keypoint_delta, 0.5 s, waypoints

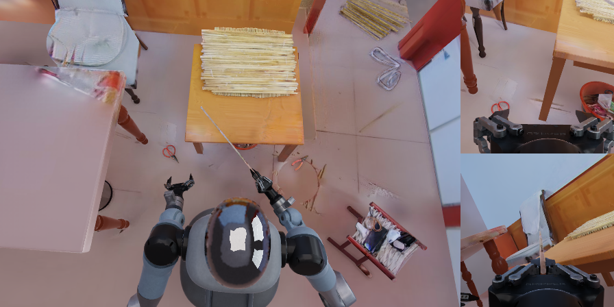R 110 1188 279, -62 -10 78, 67 43 60, 8. L -251 1251 269, -3 62 78, 98 -11 13, 104. Camera 1706, 0 96 29, 100 0 0

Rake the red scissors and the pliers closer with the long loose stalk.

R503496501494500492478497483 L484530482426532476545516478
